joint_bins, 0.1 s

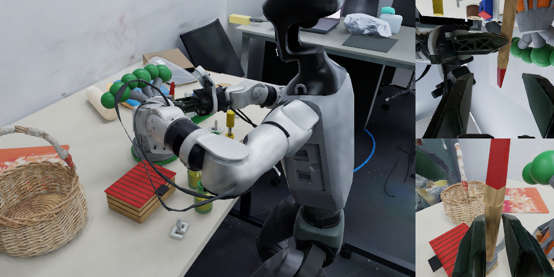R joints -44 -30 35 -30 56 25 -21, 307 62 200, 68 73 -2, 72 -68 -12, 14. L joints -42 99 -22 -14 97 -16 51, 278 112 236, 33 -88 -33, 94 35 0, 44. Camera -125 688 609, 39 -74 -55, -88 -47 1

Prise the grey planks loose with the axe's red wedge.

122 121 120 136 144 131 147 0 128 128 128 128 128 128 128 137
